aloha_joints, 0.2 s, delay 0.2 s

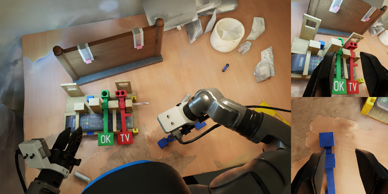R joints -16 -63 20 -26 12 24 67, 180 -126 56, -6 56 -83, 100 7 -2, 37. L joints 8 66 9 -47 -97 23 18, 254 103 166, 76 -57 -31, -39 -79 48, 32. Camera 90 -14 687, 32 -14 -94, -40 -92 0
[0.146, 1.152, 0.162, -0.822, -1.693, 0.394, 0.322, 0.39, -0.283, -1.105, 0.356, -0.456, 0.212, 0.414, 1.165, 0.45]

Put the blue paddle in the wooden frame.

[0.295, 1.032, 0.274, -0.754, -1.709, 0.349, 0.049, 0.39, -0.171, -1.087, 0.381, -0.423, 0.162, 0.236, 1.127, 0.46]
